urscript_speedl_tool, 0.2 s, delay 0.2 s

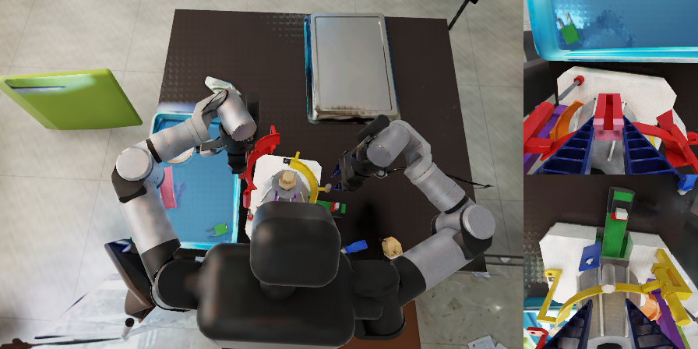R 221 1081 383, -26 97 -2, 2 -2 -100, 37. L -73 1059 422, -4 99 -12, 5 12 99, 28. Camera 1341, -1 94 35, 100 1 0

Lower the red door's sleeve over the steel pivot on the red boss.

speedl(in_tool([0.000, 0.000, -0.011, 0.00, 0.00, 0.00]), a=5) # right
rq_move(162) # right
speedl(in_tool([-0.020, -0.007, 0.018, -0.13, -0.04, 0.06]), a=5) # left
rq_move(255) # left
